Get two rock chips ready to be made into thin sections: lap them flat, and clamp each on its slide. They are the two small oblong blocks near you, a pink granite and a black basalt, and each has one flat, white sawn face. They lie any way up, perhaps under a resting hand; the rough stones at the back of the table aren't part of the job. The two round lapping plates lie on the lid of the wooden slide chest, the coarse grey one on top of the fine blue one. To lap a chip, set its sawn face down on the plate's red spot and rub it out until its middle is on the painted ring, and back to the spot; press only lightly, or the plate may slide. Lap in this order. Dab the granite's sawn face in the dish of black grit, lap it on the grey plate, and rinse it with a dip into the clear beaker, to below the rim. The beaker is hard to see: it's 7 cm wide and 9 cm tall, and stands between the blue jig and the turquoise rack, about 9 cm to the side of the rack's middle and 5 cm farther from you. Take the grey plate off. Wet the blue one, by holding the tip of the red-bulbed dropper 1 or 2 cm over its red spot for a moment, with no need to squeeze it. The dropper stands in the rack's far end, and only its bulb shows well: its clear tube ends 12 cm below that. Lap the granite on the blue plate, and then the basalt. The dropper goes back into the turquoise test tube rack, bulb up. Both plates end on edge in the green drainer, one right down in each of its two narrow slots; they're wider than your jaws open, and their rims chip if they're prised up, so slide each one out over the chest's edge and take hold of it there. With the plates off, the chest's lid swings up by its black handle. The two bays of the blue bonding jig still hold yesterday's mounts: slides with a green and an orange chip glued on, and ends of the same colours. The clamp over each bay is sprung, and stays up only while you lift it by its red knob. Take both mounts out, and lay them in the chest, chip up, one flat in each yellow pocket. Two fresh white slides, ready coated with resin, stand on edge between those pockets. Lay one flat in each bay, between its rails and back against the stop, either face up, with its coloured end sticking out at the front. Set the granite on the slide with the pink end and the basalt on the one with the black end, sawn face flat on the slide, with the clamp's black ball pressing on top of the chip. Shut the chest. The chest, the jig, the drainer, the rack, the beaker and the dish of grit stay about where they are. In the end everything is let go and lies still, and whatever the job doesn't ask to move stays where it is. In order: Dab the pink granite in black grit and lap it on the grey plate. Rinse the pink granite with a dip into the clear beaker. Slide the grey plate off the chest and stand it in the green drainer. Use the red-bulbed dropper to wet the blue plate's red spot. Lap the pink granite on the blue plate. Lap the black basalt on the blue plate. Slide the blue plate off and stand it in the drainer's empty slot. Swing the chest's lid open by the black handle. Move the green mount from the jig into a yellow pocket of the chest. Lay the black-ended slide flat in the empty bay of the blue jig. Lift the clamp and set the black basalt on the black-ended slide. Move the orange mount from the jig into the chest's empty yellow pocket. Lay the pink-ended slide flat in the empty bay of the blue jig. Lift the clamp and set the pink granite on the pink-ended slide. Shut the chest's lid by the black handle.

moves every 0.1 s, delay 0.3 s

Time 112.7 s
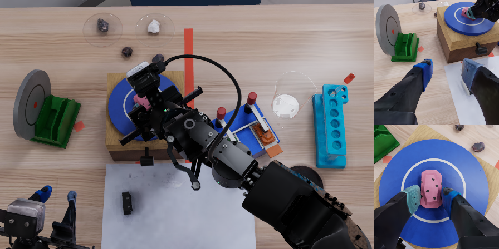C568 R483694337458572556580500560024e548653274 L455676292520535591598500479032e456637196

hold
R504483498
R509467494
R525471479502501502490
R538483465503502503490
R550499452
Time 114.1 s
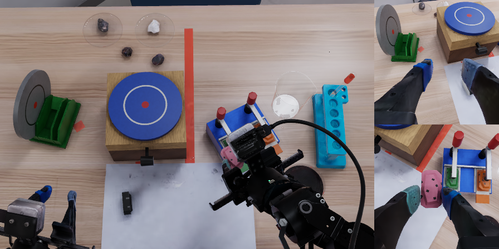C568 R525687306465572560586499552024e587645246 L455676292520535591598500479032e456637196

R503557509499502501490
R495546509
R497537508
R496525503
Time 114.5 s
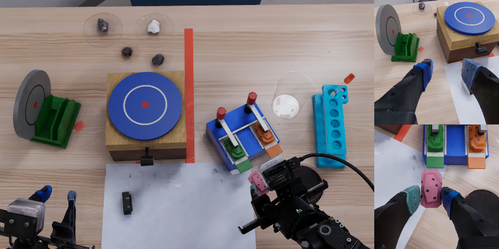C568 R536706302467573561588499548024e590642238 L455676292520535591598500479032e456637196

R495516501
R493509502
R493508501
R493503501
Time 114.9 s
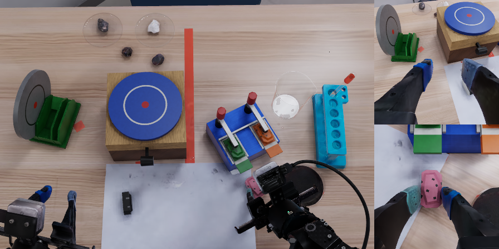C568 R537720304468573561588499547024e583649239 L455676292520535591598500479032e456637196

R493500501
R493499500
R493499500
R493499500
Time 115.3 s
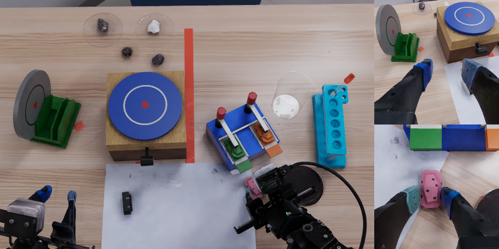C568 R537722304468572562588499547024e581650240 L455676292520535591598500479032e456637196

R493499500
R495499499
R497499500
R498499500
hold
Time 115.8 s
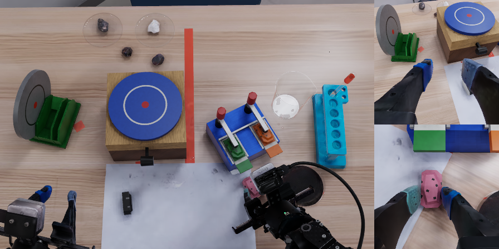C568 R536722304467572561588499547024e581651240 L455676292520535591598500479032e455637196

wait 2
R500500500500501500522 L505511501497511503540
R500500500500501500522 L510522503495522506540
R503484494499500501518 L512532504493530509532
R507469487499501502500 L514536504492533509513e445503540
R501457487498498515500 L513538504492534510500e446501549
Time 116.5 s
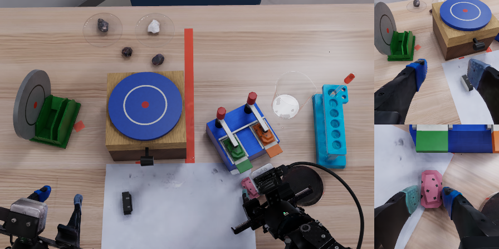C568 R535722304467572561588500548034e582650240 L456679292527539588595501470055e451637198

R488453488495495527500 L514539502492535511500
R486450493495495532500 L513539502491534510500
R485450494495495533500 L512537504492534510500e479508562
R487456494495495530500 L510533506493531509500e480500566
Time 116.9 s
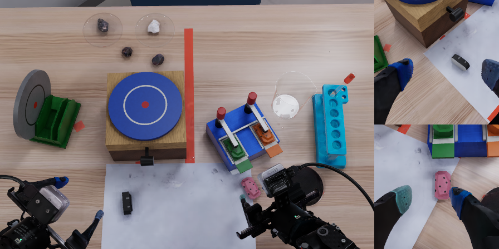C568 R534710300454568558585515550044e588643237 L462694292557553562571507430077e433639213

R489461495496496527500 L508531505493529509500
R493472497497497519500 L506525504495522508500
R497481499497498513500 L504519504497517506500
R501491502499500506500 L501509504499509503500
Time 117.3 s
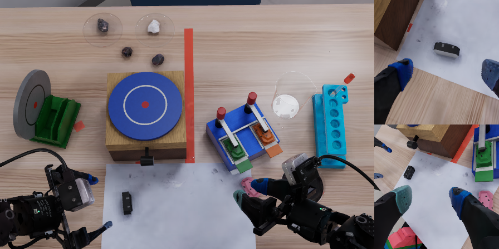C568 R526690296424543548565555553044e594636237 L468708292570566526532503405077e425642235

R503498502e499501497 L501502503
R503501502
R502502501
R501502500
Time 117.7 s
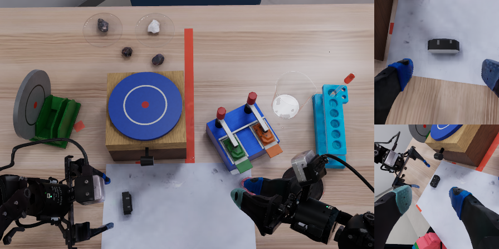C568 R524683295416531545553567552044e594635237 L469714293569572510514501401077e424641248

R502501500
hold
hold
hold
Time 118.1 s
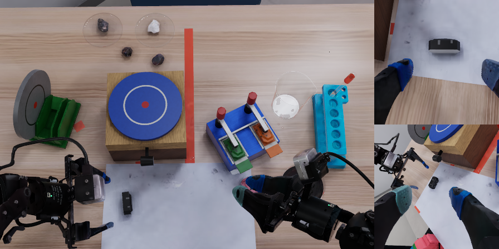C568 R524683296416531545553567552044e594635237 L469714293569572510513501401077e424641248

hold
L506508501500500501495
L513515502500500501495
L515516502499500500490
L511513503500500501490e507504513
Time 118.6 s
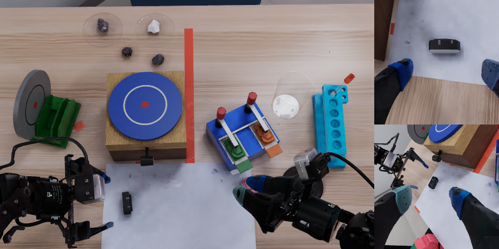C568 R525683296417531545553567552044e594635237 L469715293569572510513501401076e425642249

L508511503501500501490e504501513
L507510502500501501490
L504506501500500500490
L502501502501499500490
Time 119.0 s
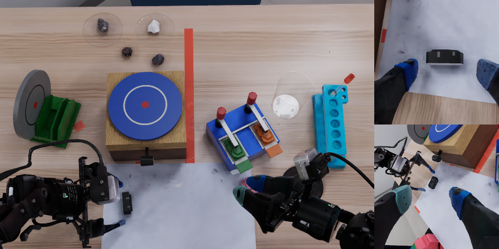C568 R525683296417531545553567552044e594635237 L474720293569572509513500401064e428645252

L500500501501499500490
L500500500500500500490
L500500501500500500490
L500500501500500500490
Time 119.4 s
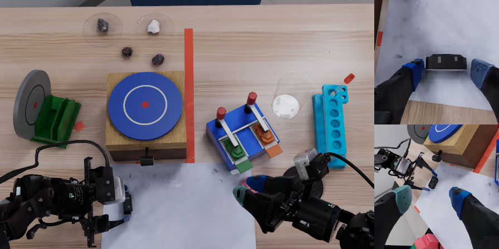C568 R525683296417531545553567552044e594635237 L476722294568572509513500401050e429646254

L501500500500500500495
R488506506 L503481500502499497460
R476511512499500500500 L506463501503498495460
R473509514 L520447505511495485460
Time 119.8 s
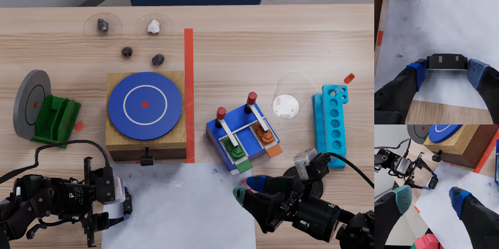C568 R525683296417531545553567552044e594636237 L476722294568573509513500401044e429645253

R479507512 L534442508517492476490
R489504507 L544445507519491471490
R495501503 L547450508519490470490e505509491
L549468508518490472490e519524496
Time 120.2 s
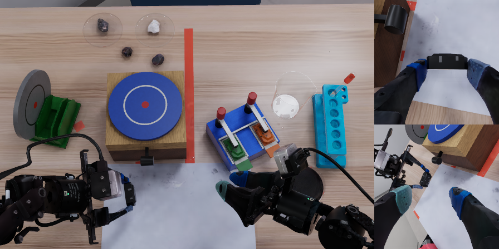C568 R517687299416532545553567551044e589642238 L481707297576561521520509402044e424641249

L551484506516492475490
L541500505511494482490
L529505506508495488490
L513505504504498495490
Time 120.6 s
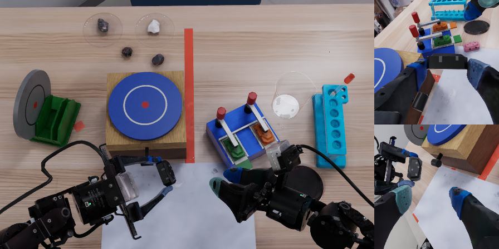C568 R515687300417532545553567551044e588644239 L497690302587522543538524411044e426644246

L504503501
L499501502
hold
hold
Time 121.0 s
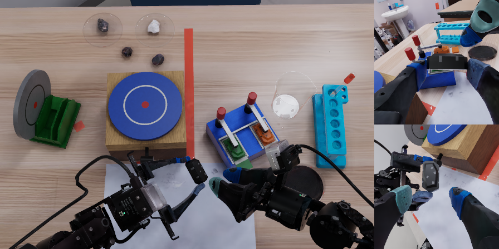C568 R515687300416532545553567551044e587644239 L510690303587500550548526416044e438655246

hold
hold
hold
hold
